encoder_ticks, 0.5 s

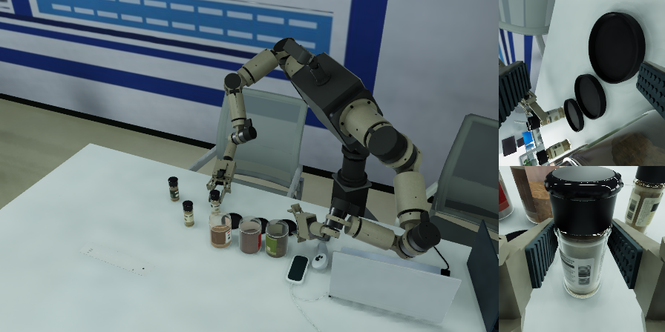R joints 8 98 138 60 131 32 145, 523 52 71, 52 78 -34, 83 -56 0, 37. L joints 15 34 118 102 63 79 146, 300 291 82, 2 -85 -53, -1 53 -85, 75. Camera 927 1531 1276, -29 -77 -56, -94 35 0
2141,3167,3614,2733,3539,2417,3697,37,2214,2432,3390,3207,2763,2950,3713,75

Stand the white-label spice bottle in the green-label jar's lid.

2201,3162,3609,2781,3593,2414,3683,0,2214,2432,3390,3207,2763,2950,3713,75
